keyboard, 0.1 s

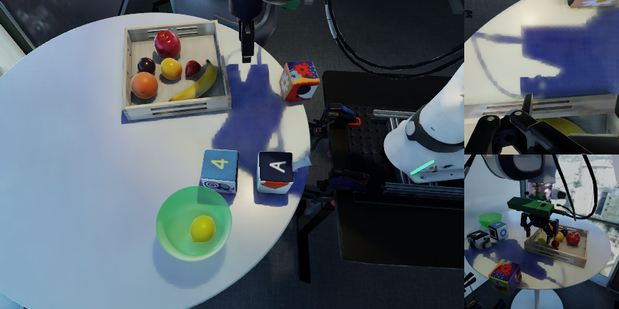R 40 555 582, 3 100 -2, 5 -3 -100, 87. Camera 676, 1 89 45, 100 -1 0

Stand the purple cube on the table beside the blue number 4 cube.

> d14 s3 q1
